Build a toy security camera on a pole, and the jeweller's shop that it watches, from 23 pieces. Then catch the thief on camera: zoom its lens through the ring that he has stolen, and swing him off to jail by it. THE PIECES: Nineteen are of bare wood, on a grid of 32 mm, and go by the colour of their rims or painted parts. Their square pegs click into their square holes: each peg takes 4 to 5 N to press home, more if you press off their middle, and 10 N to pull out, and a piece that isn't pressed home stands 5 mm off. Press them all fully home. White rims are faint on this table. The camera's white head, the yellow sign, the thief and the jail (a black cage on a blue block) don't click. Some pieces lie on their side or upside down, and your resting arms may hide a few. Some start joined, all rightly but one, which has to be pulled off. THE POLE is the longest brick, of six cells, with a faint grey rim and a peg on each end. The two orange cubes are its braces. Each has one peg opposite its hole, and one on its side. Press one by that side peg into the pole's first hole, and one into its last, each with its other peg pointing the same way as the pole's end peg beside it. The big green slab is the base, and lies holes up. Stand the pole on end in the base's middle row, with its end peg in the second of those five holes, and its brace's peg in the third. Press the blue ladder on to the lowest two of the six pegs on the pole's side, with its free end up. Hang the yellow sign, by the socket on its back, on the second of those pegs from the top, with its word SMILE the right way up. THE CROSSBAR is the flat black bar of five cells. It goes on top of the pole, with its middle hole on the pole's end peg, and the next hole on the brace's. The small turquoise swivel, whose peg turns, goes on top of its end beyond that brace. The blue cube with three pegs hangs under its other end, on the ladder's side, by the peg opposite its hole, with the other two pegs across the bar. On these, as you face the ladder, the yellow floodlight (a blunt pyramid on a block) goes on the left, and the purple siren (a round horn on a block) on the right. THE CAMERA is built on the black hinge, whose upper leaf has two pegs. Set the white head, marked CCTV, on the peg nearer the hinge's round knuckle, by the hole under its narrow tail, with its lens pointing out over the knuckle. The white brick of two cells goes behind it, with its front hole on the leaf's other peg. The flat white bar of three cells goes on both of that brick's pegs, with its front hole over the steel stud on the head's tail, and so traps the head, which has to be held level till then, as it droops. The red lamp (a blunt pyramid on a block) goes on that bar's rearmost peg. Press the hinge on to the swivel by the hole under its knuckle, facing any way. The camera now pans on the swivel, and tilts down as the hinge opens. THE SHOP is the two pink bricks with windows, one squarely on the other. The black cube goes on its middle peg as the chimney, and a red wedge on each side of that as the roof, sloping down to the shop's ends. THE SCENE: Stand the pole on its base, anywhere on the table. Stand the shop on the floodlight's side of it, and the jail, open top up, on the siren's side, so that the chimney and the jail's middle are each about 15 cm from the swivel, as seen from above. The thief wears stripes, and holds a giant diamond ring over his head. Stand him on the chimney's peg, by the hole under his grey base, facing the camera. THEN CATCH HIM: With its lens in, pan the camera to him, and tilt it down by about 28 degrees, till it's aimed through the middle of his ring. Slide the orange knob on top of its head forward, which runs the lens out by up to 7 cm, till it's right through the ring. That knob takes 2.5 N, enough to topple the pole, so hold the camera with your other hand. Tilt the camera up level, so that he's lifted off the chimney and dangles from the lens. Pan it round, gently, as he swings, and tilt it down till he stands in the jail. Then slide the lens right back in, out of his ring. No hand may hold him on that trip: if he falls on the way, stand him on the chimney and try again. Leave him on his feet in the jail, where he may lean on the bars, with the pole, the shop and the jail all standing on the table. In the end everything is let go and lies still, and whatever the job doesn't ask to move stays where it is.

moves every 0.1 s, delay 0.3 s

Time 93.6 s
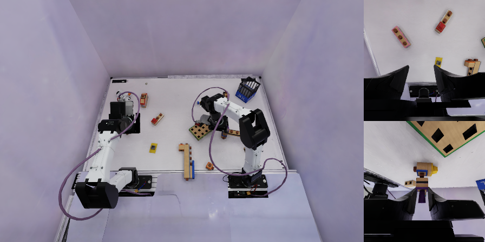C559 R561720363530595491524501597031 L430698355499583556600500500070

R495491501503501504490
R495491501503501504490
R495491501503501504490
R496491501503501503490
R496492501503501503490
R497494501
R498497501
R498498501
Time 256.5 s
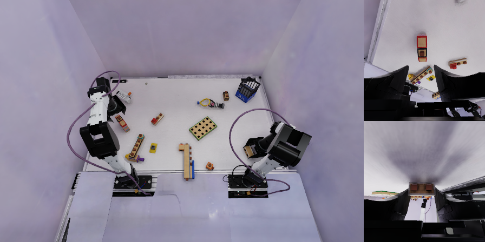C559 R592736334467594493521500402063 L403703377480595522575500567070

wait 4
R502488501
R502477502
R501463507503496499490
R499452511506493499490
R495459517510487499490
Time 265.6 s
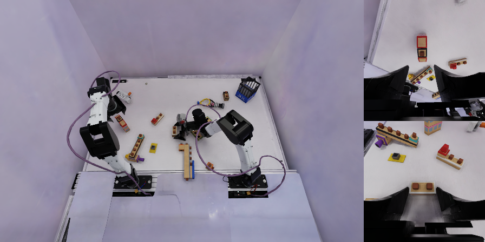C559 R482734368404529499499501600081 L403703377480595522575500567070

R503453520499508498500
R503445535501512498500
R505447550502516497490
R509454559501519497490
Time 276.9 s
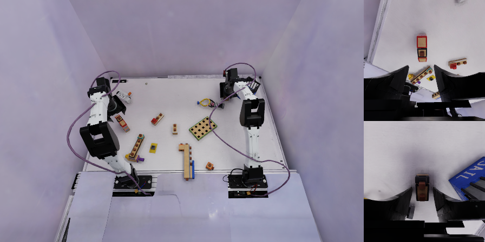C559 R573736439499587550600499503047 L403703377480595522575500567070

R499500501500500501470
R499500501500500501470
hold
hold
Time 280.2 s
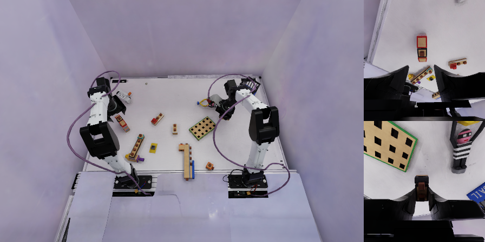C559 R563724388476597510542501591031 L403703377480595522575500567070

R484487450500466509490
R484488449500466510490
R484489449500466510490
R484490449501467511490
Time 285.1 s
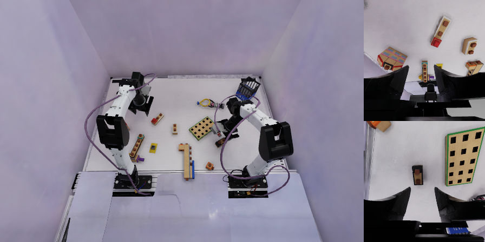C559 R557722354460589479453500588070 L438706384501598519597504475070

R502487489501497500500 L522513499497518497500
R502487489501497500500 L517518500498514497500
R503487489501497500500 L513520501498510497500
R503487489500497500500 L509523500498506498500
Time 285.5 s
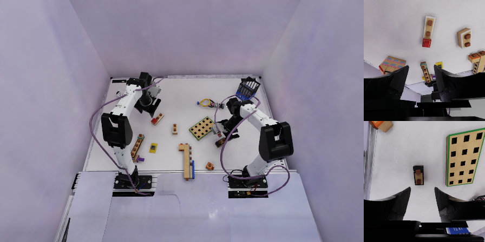C559 R557722354461589479453500588070 L446707384505599515589503455070

R503487489501497500500 L507523500498504498500
R502487489501497500500 L506521499498503498500
R502487490501497500500 L506519500498503498500
R502487490501497500500 L506515500498503498500
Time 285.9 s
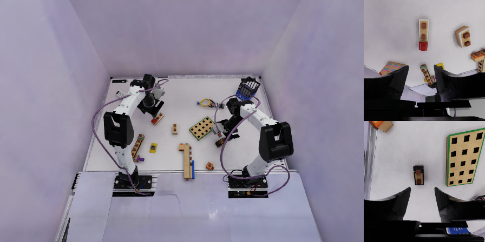C559 R557722354461589479453500588070 L449710385506599515585502448070

R502487490501497500500 L505515499498503498500
R502487490501497500500 L505516498498502498500
R502488490501497500500 L505517497498502498500
R502489491 L505514497498502498500
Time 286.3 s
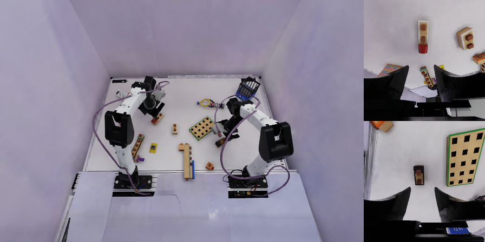C559 R557722354461589478453501588070 L449714385507599515585502447070

R501493493 L505511498498502498500
R501497494 L505508498498502498500
R501498495 L505507497498502498500
R501498496 L505507496497502498500
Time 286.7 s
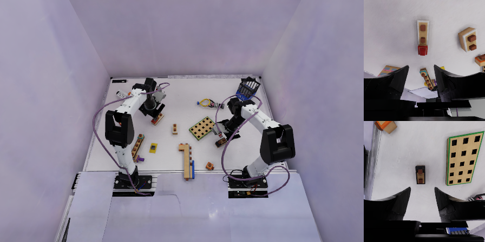C559 R557720352461590479452499588070 L449717385507599515585502447070

R501498496 L505508496497502498500
R501498496 L504507496497502498500
R501498496 L505507496497502498500
R501498496 L505507496497502498500
R501498496 L504507496497502498500
R500498497 L504507496497502498500
R500498497 L505507496497502498500
L505507496497502498500
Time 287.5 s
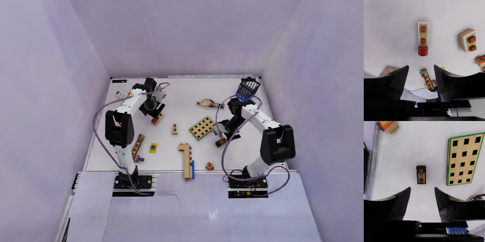C559 R557719352461590479451500587070 L449717385507599515585503447070

L505507496497502498500
L504507496497502498500
L504507496497502498500
L504507496497502498500
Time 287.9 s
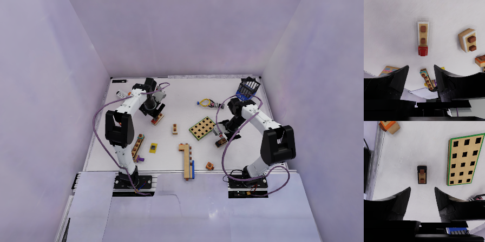C559 R558719351461590478451500587070 L449717385507599515585502447070

L504506496497502498500
L504506496497502498500
L503506496498501499500
L503505496
L503505496
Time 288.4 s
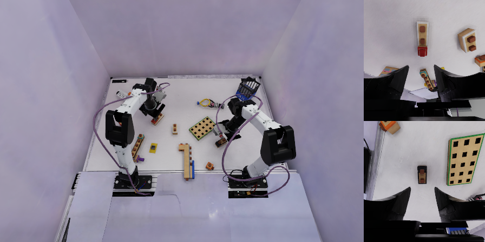C559 R558719351461590479451500587070 L450718385507599515584502446070

L503504497
L502504497
L502504497
L502504497
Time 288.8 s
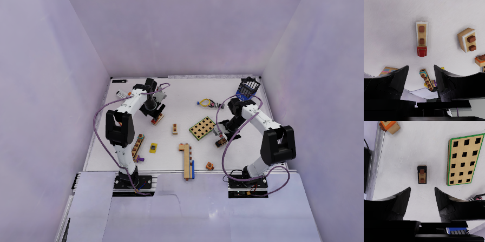C559 R558719351461590479451500587070 L450718385507599514584501446070

L502504497
L501505498
L501504498
L501503499
L501503499
L501503499
L501503499
L501503499
L501503499
L501503499
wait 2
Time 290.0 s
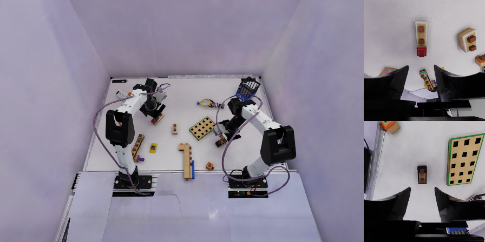C559 R558719351461590479451500587070 L450719385508599514584501446070

hold
hold
hold
L500510503500501500500
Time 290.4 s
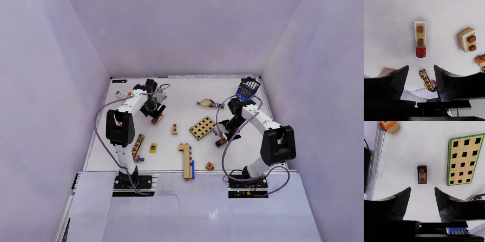C559 R558719351461590478451500587070 L450719385508599513584500445070

L501520505501502500500
L501520504
L501521505
L502517508
L503515509
L502512506
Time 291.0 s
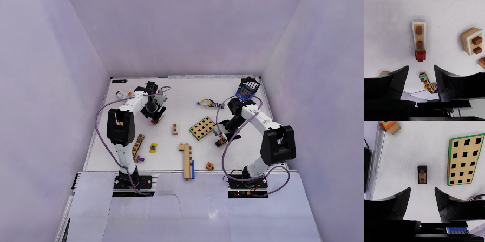C559 R558719351461590478451500587070 L450725384508599511583500444070

L502511505
L502508504
L502508504
L502509503
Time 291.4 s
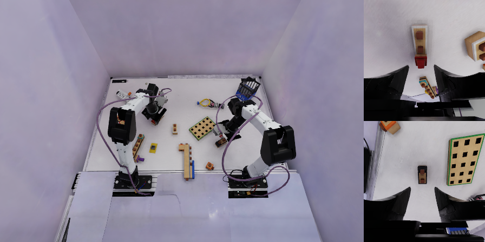C559 R558719351461590478451500587070 L450729386508599512583500444070

L502507502
L502507502
L502507502500501501500
L502506502
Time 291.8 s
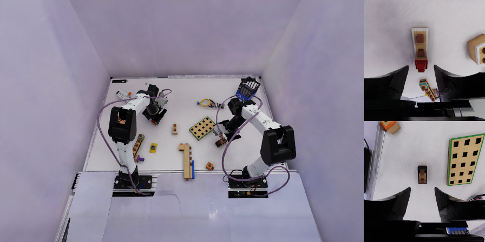C559 R558719351461590478451500587070 L451732387509599513583500444070

L502504501
L502501501
hold
hold
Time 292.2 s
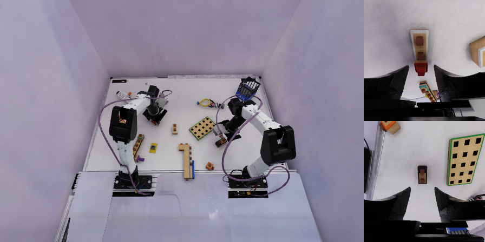C559 R558719351461590478451500587070 L451734387508599512583500444070

hold
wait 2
L499499502
L498499502
L498499502
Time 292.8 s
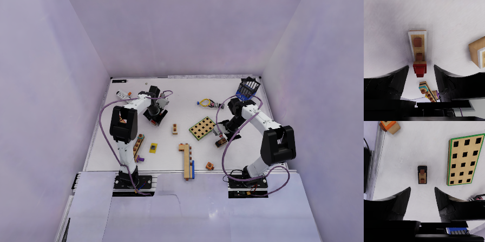C559 R558719351461590478451500587070 L451735387509599512582500443070

L499499502
L499499502
L498499501
L498499501
L498499501
L498499501
L499499501
L499499501
L498499501
L498499501
L499499501
L499499501
L498499501
L498499501
L498499501
L498499501501499500460
L498499501501499500460
L499499501501499500460
L498499500500499500467
L498499500500499500469
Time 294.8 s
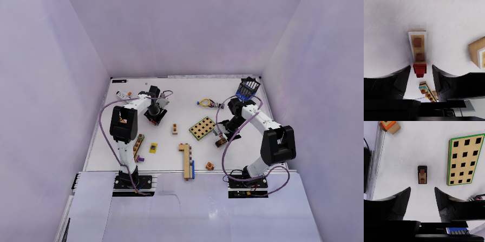C559 R558719351461590478451500587070 L452735387509599513582500443046

L498499500500499500469
L499499500500500500469
hold
hold
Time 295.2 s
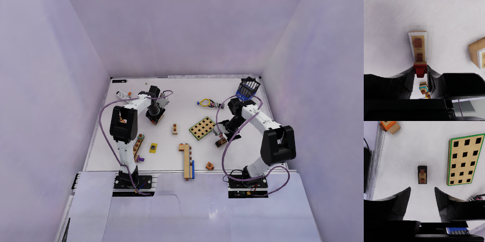C559 R558719351461590478451500587070 L452735387509599513582500443031

L498499500
L498499500
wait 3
R497497505501505502500 L499486500
R495493510502509504500 L500473501
R492489514503513506500 L504459499500498501490
R488485519505517508500 L508447499501496500490
R486483522506518510500 L510445497501494500490
R483483525506519512500 L521452488500488500490
R482484527506520514500 L531459481500482500490
R482486526506519514500 L533468479500481500490
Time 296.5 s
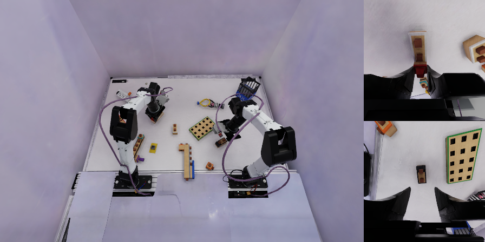C559 R557718352459589482458499591070 L452728388508599512582500443031

R481488527506520515500 L536472479501478500490
R480491527506520517500 L536472481502474500490
R482494523504518516500 L529473486503476500490
R481495525504518518500 L532472486504475499490
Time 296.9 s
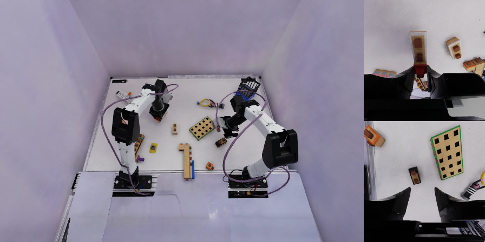C559 R555715357451587493474493596070 L461721383506599509588499452031

R479492528505520520500 L533472484505473499490
R477489529505521523500 L534473483506472499490
R476485530505521526500 L535473482506473499490
R475481531505520528500 L530479485507475498490
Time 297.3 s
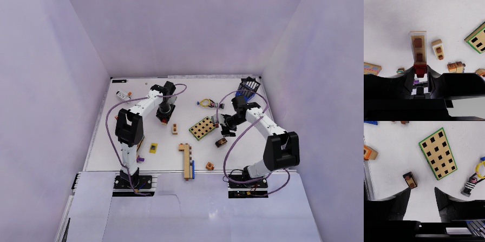C559 R553715360444583501488490599070 L470719378503600509594500466031

R475478530505518529500 L525485489507477498490
R476477527504515529500 L515495494506481498490
R478477525504513527500 L508503497505486499490
R482478522505509522500 L502505500505490499490
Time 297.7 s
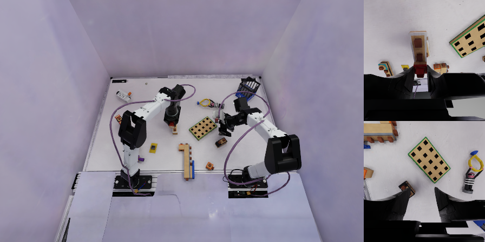C559 R548716364432571516513490599070 L483716371500599510599501487031

R483482519505506520500 L500505502505493499490
R485484517506504519500 L501503504505495499490
R488486514506503516500 L502500504505496499490
R489487513505502515500 L501495504505497499490
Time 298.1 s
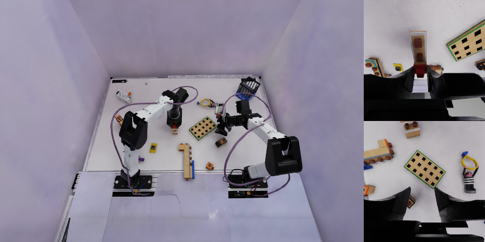C559 R544715368423559525528496596070 L485720369499599511600502498031

R489488513506502514500 L501494503505497499490
R489490511505501514500 L500493501504497500490
R491492509505501513500 L500493501504497500490
R492491509505500512500 L500492501504497500490
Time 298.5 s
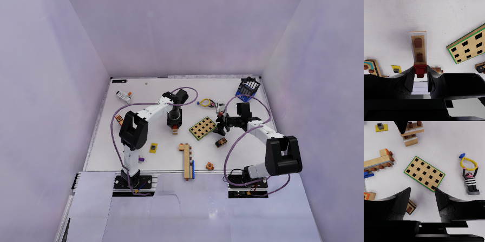C559 R542716369419551529533499594070 L486722369499599512600501500031

R492491509505500511500 L500492501504498500490
R493491508504499510500 L499492501504498500490
R493492507504499509500 L499492501503498500490
R494493507504499508500 L499492500503498500490
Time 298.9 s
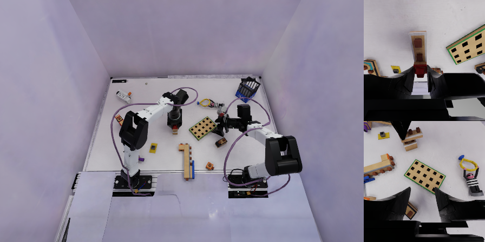C559 R541717369416544532536501593070 L486722370499599512600501500031

R495493507503498506500 L499491501503498500490
R496493507503498505500 L499491501503498500490
R496492507503498505500 L499491500503498500490
R496492508504498505500 L499491500503498500490
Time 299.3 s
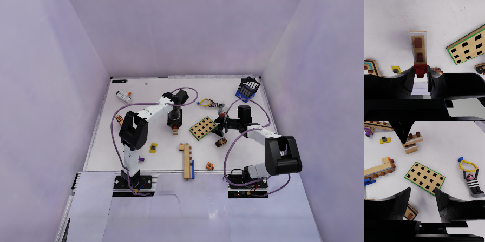C559 R540717369415540533537502593070 L486722370499599513600501500031

R496492508504498505500 L499491500503498500490
R496492508504498504500 L499491500503498500490
R497493507503499504500 L499491500503498500490
R497493507503499504500 L499492500503498500490
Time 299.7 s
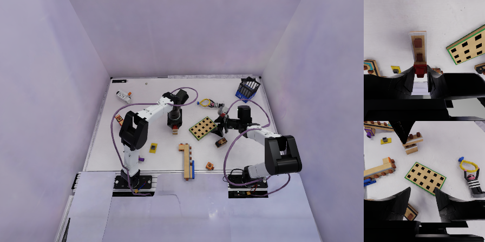C559 R540717369414540533537503593070 L486722370499599513600501500031

R497493507503499504500 L499492500503498500490
R497493507503498504500 L499495500
R497493507503498504500
R497493507504498504500 L499501499
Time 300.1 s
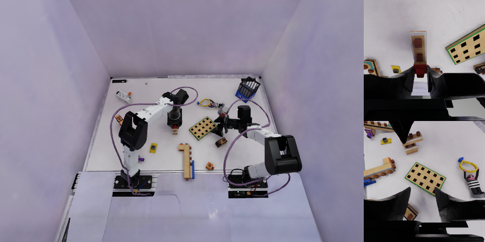C559 R540717369414539533537503593070 L486721370499599514600501501031

R497493507504498504500 L499501499
R497493507504498504500 L499501499
R497493507504498504500 L499501499
R496493507504498504500 L499501499
R497493506503499503500
R497493505503499502500
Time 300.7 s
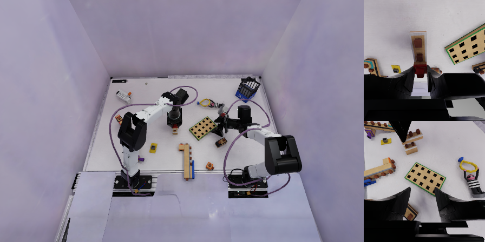C559 R540716369414539533537503593070 L486720370499599516600501502031

R498494504503499502500
R498494504503499502500
R498494504503499502500
R498495504
